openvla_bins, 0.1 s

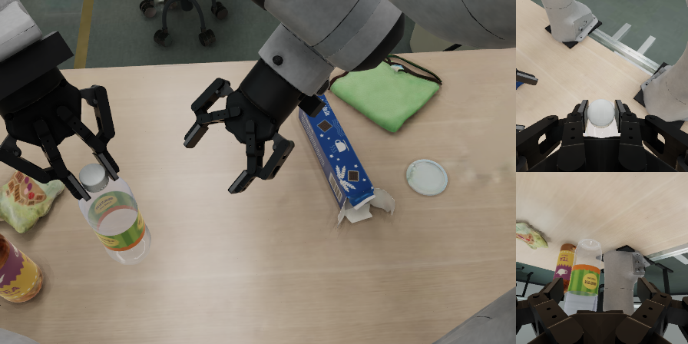R -62 -9 692, -62 74 28, 68 68 -28, 85. L -190 4 584, 42 78 46, -73 59 -33, 30. Camera 805, 0 -48 -88

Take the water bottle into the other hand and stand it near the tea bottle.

136 125 133 138 126 117 254 119 133 126 128 131 133 1
